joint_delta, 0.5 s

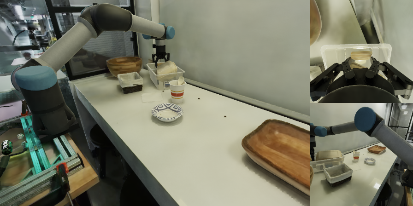R joints -174 -32 46 -104 -90 -56, 827 217 103, 0 0 -100, 88 -48 0, 65. Camera -52 -685 418, 59 67 -46, 73 -68 -5

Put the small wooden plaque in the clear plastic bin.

R499509514480500499460
